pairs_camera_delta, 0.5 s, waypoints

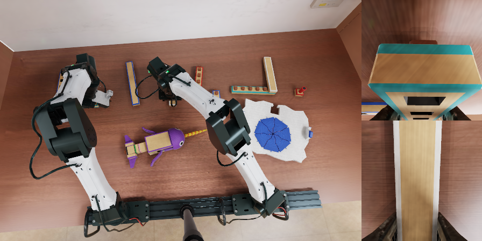R -36 -109 851, 0 9 100, 100 -5 0, 31. L -411 -72 822, -52 35 78, 9 93 -36, 31. Camera 786, 0 -32 -95

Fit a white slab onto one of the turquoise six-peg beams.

R: position x=+0 y=-8 z=-133 rotation rx=+2.0 ry=-24.7 rz=+3.6 grip=-31 | L: position x=+107 y=-13 z=-105 rotation rx=+9.0 ry=+23.8 rz=-7.4 grip=-31
